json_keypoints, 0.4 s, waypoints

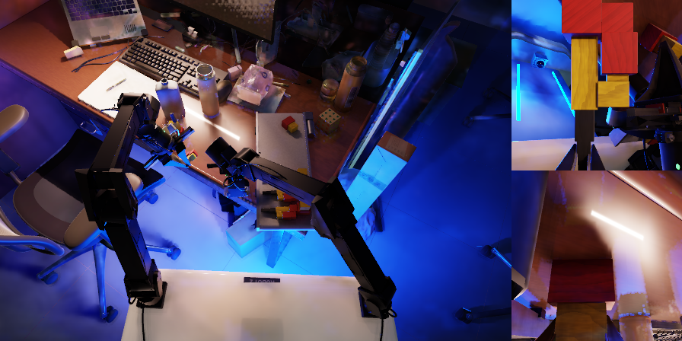R 403 102 46, 60 7 -80, -10 100 2, 28. L 335 235 134, -7 -50 -86, 52 -76 40, 8. Camera -137 27 897, 52 1 -86, 4 -100 1
{"right": {"points": [331.3, 93.0, 141.4, 405.6, 77.9, 45.4, 401.0, 125.2, 46.1]}, "left": {"points": [343.2, 294.9, 238.0, 342.1, 224.5, 139.8, 327.8, 245.6, 128.8]}}

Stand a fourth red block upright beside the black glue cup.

{"right": {"points": [331.8, 91.5, 140.7, 406.1, 80.6, 45.5, 402.7, 116.2, 45.4]}, "left": {"points": [343.3, 294.9, 237.9, 340.1, 227.5, 138.2, 329.8, 242.7, 130.2]}}
